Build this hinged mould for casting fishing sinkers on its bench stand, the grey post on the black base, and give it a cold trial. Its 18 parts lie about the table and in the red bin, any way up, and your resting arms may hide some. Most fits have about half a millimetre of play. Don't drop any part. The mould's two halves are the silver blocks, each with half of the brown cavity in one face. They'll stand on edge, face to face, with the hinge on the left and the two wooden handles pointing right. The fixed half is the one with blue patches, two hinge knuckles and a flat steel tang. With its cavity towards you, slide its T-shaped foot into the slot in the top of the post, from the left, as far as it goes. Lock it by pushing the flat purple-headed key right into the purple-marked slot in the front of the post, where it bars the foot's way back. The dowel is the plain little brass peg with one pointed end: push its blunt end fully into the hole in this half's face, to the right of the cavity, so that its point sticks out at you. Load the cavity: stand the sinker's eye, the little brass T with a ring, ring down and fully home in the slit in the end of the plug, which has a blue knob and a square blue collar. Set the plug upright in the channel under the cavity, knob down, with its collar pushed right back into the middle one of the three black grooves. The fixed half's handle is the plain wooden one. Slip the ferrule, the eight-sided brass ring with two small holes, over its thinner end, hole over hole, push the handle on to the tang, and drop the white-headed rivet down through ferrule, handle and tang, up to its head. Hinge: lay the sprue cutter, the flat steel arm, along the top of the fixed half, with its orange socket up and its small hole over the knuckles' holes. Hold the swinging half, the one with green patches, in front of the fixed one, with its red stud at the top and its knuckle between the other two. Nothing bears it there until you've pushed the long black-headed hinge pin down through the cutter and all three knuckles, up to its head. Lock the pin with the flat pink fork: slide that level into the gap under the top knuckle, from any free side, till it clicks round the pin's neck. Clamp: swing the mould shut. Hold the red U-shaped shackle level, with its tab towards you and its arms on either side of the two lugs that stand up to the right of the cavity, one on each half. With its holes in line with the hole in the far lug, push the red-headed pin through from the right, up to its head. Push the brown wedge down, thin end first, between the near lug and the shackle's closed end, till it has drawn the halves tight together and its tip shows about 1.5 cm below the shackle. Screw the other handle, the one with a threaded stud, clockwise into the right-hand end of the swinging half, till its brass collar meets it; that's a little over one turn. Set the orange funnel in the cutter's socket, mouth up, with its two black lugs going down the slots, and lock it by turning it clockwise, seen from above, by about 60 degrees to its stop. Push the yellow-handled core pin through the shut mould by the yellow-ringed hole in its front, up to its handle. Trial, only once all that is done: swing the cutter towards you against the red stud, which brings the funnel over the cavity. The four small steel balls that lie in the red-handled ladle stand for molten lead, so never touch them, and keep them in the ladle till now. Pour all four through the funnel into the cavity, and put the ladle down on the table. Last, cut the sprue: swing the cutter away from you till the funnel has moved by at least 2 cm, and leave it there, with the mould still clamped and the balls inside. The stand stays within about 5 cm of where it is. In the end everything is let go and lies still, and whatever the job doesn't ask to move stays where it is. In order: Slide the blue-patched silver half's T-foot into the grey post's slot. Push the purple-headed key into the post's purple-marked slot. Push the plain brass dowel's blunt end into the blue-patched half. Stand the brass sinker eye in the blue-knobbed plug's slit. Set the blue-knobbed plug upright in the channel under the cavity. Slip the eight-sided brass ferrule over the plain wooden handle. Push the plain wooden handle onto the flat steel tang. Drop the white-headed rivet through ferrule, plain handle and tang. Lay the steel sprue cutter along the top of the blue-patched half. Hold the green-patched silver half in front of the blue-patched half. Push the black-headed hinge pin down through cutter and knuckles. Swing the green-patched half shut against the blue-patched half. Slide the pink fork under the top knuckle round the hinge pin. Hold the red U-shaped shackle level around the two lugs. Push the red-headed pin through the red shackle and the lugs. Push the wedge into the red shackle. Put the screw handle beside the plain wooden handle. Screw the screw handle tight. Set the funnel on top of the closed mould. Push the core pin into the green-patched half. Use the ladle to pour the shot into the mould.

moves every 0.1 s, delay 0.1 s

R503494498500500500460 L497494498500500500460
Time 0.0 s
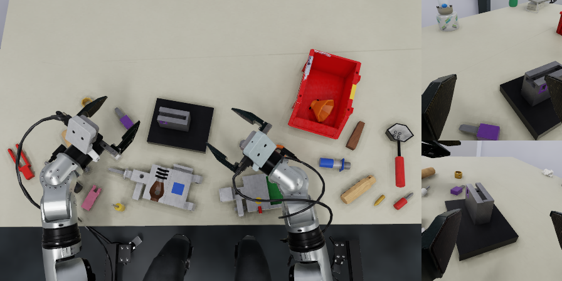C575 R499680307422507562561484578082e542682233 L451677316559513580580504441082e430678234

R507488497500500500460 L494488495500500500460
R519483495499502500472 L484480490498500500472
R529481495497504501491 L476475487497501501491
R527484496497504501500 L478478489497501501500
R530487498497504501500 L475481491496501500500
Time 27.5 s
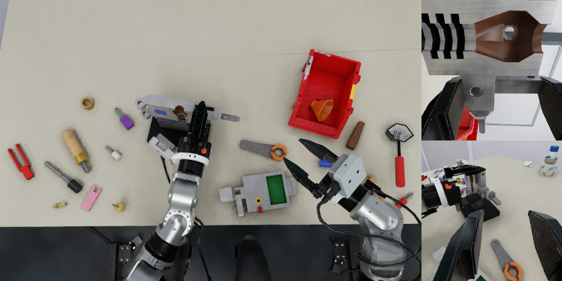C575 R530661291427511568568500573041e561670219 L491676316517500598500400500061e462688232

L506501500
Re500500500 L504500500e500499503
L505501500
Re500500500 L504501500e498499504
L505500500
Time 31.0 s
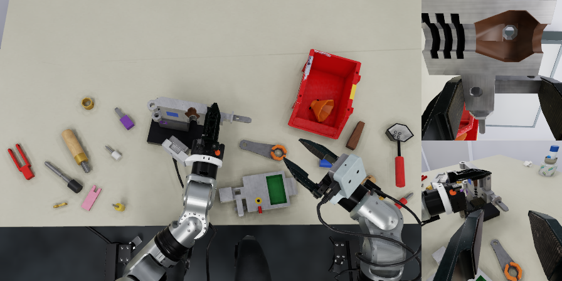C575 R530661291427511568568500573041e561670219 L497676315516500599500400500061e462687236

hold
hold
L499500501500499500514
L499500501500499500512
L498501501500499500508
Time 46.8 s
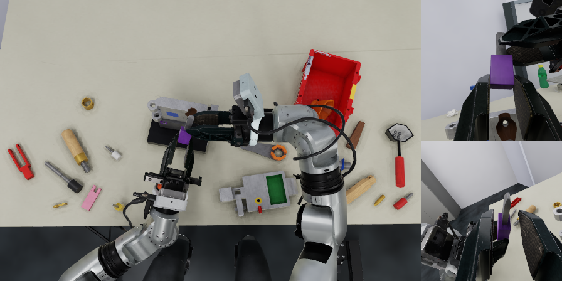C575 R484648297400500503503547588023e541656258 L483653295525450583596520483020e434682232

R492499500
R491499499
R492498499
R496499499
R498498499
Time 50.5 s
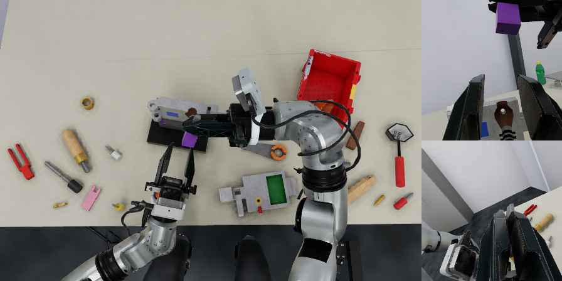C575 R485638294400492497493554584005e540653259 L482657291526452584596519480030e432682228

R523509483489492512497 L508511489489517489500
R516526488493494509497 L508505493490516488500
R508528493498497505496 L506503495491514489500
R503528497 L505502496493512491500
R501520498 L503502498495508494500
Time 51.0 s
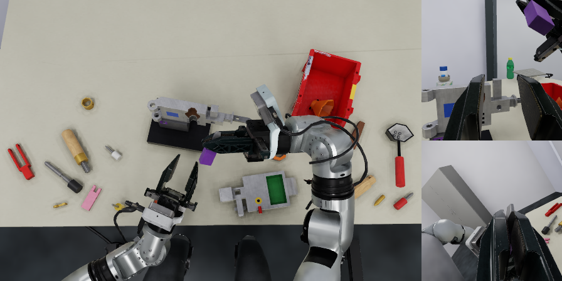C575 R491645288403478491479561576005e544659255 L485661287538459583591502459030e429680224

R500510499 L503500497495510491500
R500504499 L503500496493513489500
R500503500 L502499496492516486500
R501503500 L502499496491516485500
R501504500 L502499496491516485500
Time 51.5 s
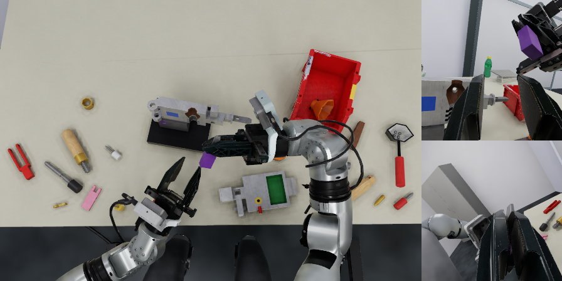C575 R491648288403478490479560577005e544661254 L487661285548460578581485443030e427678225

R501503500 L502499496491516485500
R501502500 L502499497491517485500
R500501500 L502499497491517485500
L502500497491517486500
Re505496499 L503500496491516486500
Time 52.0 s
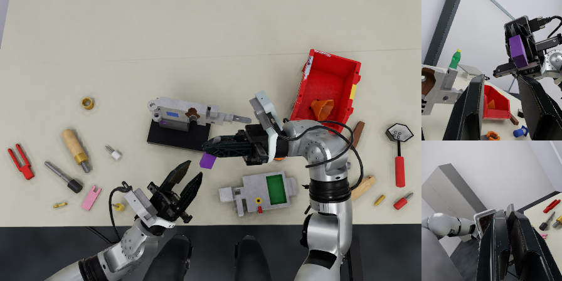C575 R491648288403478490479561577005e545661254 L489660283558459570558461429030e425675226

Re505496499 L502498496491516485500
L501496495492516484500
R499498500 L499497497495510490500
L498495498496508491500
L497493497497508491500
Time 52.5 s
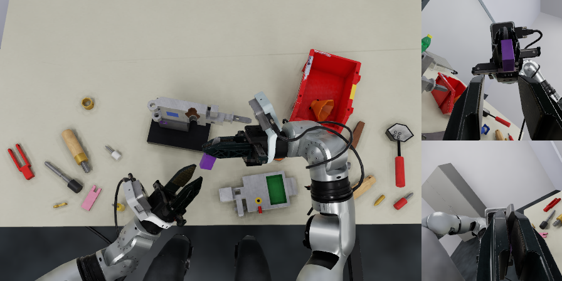C575 R491649287403478490479561576005e546660253 L490659280564454562533444424030e423674227

L497492496497509488500e499500498
L498495497498506492500e500501497
L498498499499503496500
L499499500
hold
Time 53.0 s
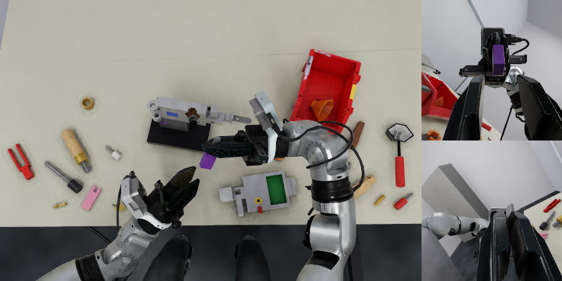C575 R491648288403478490479561576005e546660253 L489657279564449558520438424030e423674227

hold
hold
L505496505501497498495
L509493509501494497495
L512492510502493498500
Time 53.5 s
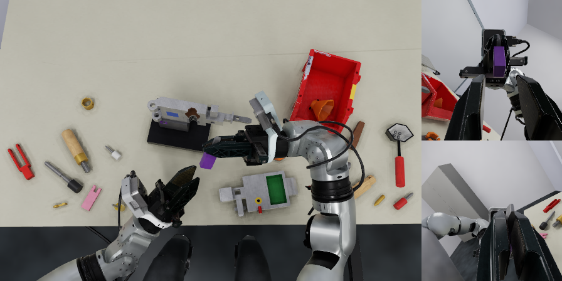C575 R491648288403478490479561576005e546660253 L490656280562448559519438424027e424675227

L510495508502494499500
L508496506502496499500
L508495508
L510492510
L508494507
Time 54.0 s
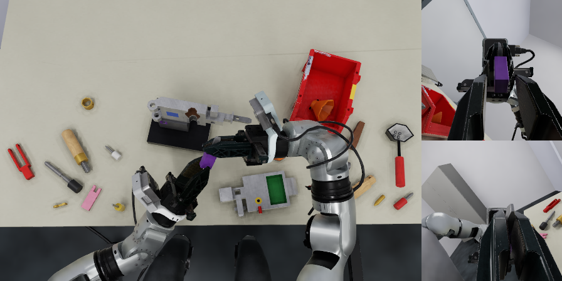C575 R491648288403478490479561576005e546660253 L494653284556445562522438425026e430679230

L504498503
hold
hold
hold
L501499501501499501475
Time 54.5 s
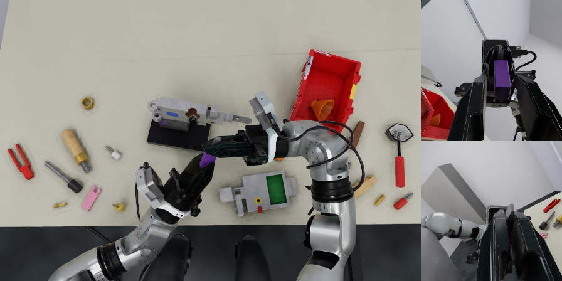C575 R491648288403478490479561576005e546660253 L495652285556445562522438425026e431680232

L501499501501499501475
L501499500501500500488
L501500500500500500489
L500500500500500500489
L500500500500500500489
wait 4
R500500500500500500514
R500500500500500500512
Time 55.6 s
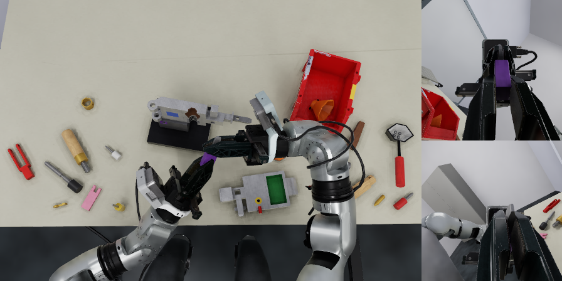C575 R491648288403478491479561576006e546660253 L495652285557445562523439425012e432680233

R500500500500499500509
hold
hold
hold
hold
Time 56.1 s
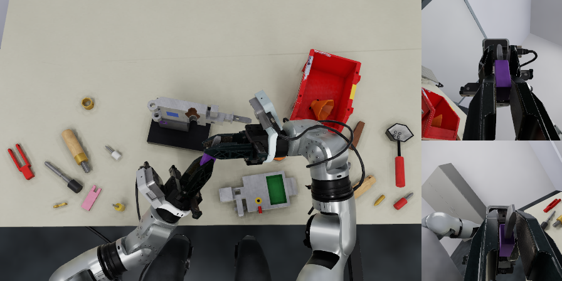C575 R491648288403478490478561576015e546660253 L495652285557445562523439425012e432680233

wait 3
R507502502
R514503503
R525511506503505498500
R532517508505509497500
R524514506505508497500
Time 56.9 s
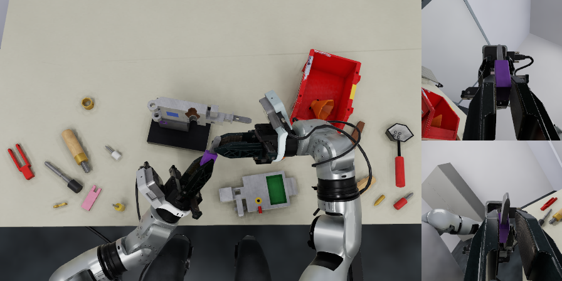C575 R497651289403479492481560578015e548659252 L495652285557445562523439424012e431680232

R520513505507510496500 L495508500497497506490
R520514505509514495500 L491517500494493513490
R523516506511517492500 L487522498492490517490
R522512506512518492500e520504475 L486521497493490518490
R522509506512518491500e519502475 L484519496494490518490
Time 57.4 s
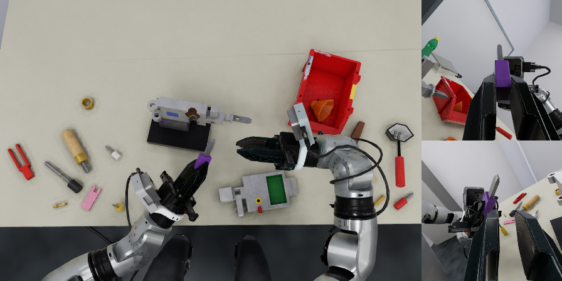C575 R507659291401488509502553585015e554663244 L492659285559459570538438431012e427677229

R521506504512517492500 L483518496494489518490
R519503503512516492500 L484518496494489518490
R522501504512517492500 L484518497494489518490
R522499503512517491500 L484519500495490519490
R523498503512517490500 L484520501495490519490
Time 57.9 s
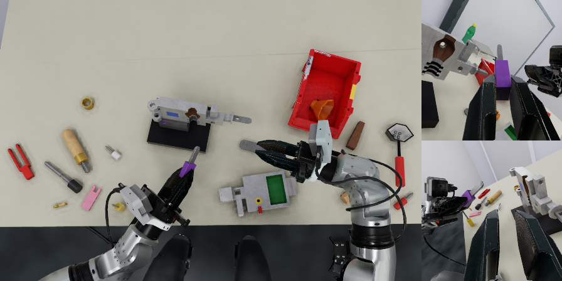C575 R516664292406500533530538587015e560664233 L485668284555482581564447444012e421671225

R523495501513517489500 L483522505495490520490
R523495501513517488500 L483524507495489520490
R522493499513517487500 L483526512495489520490
R522492498513516487500 L483526515495489520490
R520489497513515487500 L481529521495489520490
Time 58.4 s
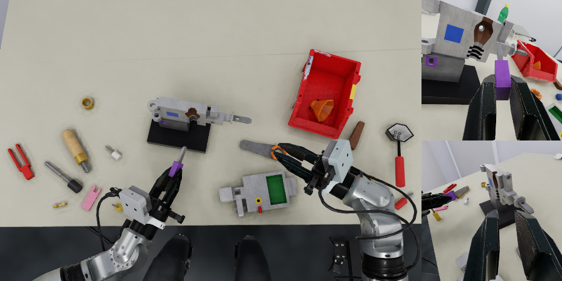C575 R524665292416507553553521582015e563665223 L479676286547500589582463457012e418668224

R519489497513514487500 L481529523494489519490
R513490498510510490500 L485522517496491514490
R509494499506506494500 L486519515495492512490
R505497500502503497500 L486517514496492510490
R505500500500502498500 L487516515496493510490
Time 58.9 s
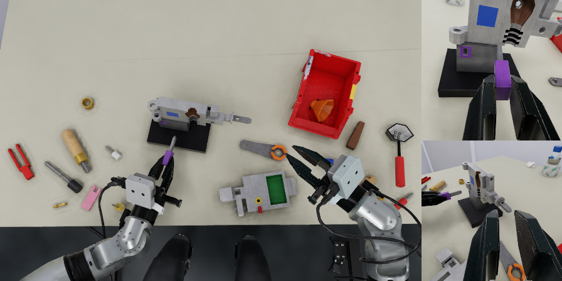C575 R529661290426510566567501574015e564664215 L473686294532515593594484470012e420669228

R504501500 L488515512496494509490
R505501500 L491510508497496506490
R504501500 L492508506497496505490
R502501500 L492507506498496504490
L492507507498495505490
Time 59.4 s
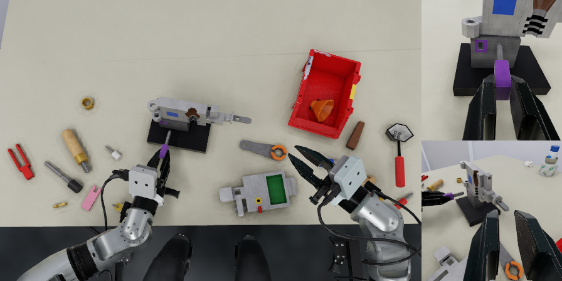C575 R530661290427511567568500573015e565664215 L471691298526521594597493475012e421670231

L491507507498495505490
L492506507498496505490
L491506507498496505490
L493505506498497503490
L494503504499497502490
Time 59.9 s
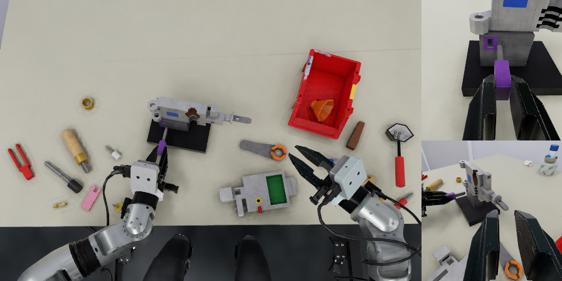C575 R531661290427512568568500573015e565664215 L469693300520524595598499479012e422670233

L496502502
L497500502
L497500502
L496499502
L497499502
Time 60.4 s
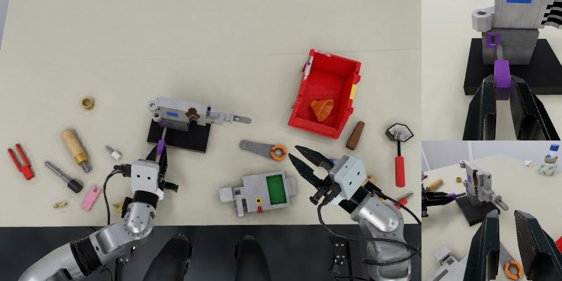C575 R531661290427512568568500573015e565664215 L468694301519525595598499481012e423671233

L498499501
L498499501
hold
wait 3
L498499501
L496498503499500499490
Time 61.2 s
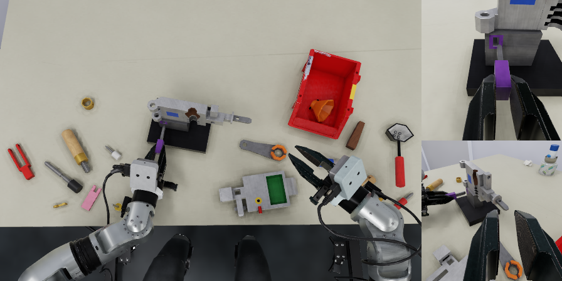C575 R531661290427512568568500573015e565664215 L467693301518525595598500482012e422670233

L497498504
L500499504
L501500503
L502500503
L502500502
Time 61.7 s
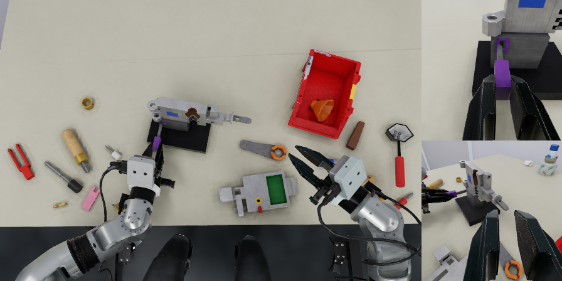C575 R531661290427512568568500573015e565664215 L466693302517526595598500483012e422670234

L503500502
L502500502
L502500503
L502500503
L502499503
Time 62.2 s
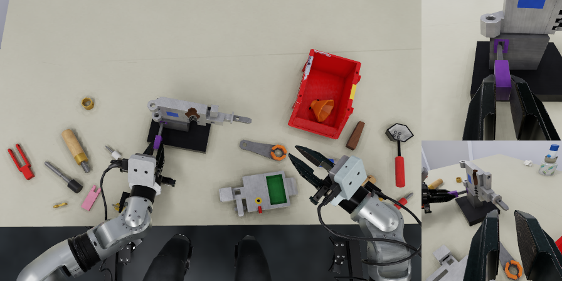C575 R531661290427512568568500573015e565664215 L467693303518526595598499482012e422670234

L501499502
hold
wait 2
L501500504
L501500507501501500490
L501500508
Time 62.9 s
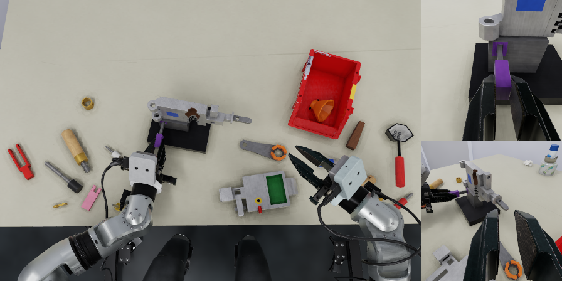C575 R531661290427512568568500573015e565664215 L467693304518526595598499482012e423670235

L501501508
L500501506
L500501506
L500501507
L501500506
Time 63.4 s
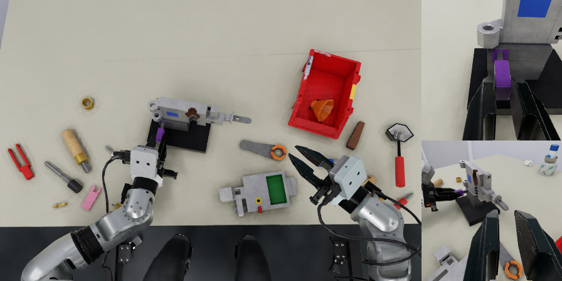C575 R531661290427512568568500573015e565664215 L468693307519525595598499481012e424671237

L500501506
L500501507
L500501506
L500501504
L500501503
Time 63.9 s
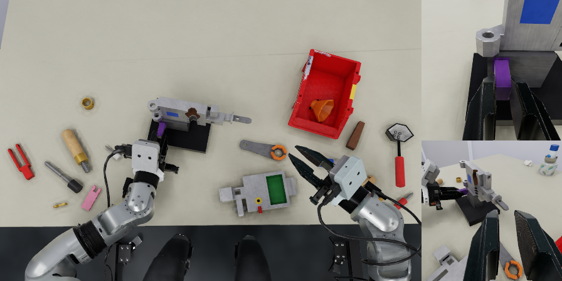C575 R531661290427512568568500573015e565664215 L468693310519525595598499481012e425671239

L500500504
L500500504
L500501503
L500500500
L500500500
